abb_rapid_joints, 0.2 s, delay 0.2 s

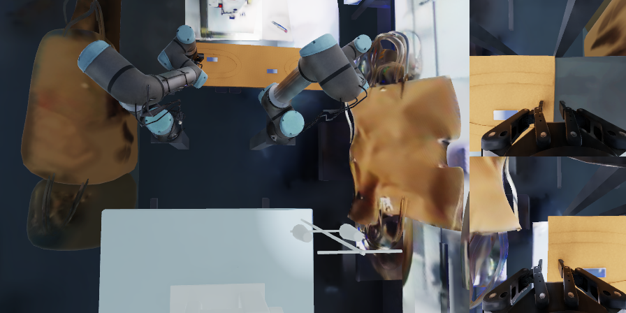R joints 33 -78 129 -141 -90 -56, 348 -599 82, 0 0 -100, 1 100 0, 40. L joints 50 -88 141 -144 -90 -40, 354 181 81, 0 -1 -100, 1 100 -1, 40. Camera -221 70 1548, 5 -8 -100, 1 -100 8
T_ROB_R: MoveAbsJ [33.2,-77.8,128.9,-141.1,-90.3,-56.2], vmax, fine, tool0;
T_ROB_R: g_MoveTo 39.8;
T_ROB_L: MoveAbsJ [50.0,-87.7,141.2,-143.8,-90.1,-39.6], vmax, fine, tool0;
T_ROB_L: g_MoveTo 40.1;

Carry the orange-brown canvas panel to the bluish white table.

T_ROB_R: MoveAbsJ [33.2,-76.9,129.2,-142.3,-90.3,-56.2], vmax, fine, tool0;
T_ROB_R: g_MoveTo 40.3;
T_ROB_L: MoveAbsJ [49.9,-86.6,141.6,-145.2,-90.2,-39.6], vmax, fine, tool0;
